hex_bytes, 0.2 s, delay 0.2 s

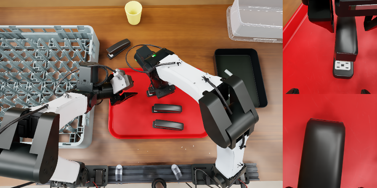R 88 740 260, 20 98 4, 34 -3 -94, 48. L -36 701 249, 84 48 26, 30 0 -96, 47. Camera 785, 0 95 31, 100 0 0

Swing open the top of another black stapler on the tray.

8487E679F8EF8166847C07ED8058077F87F37E77C8
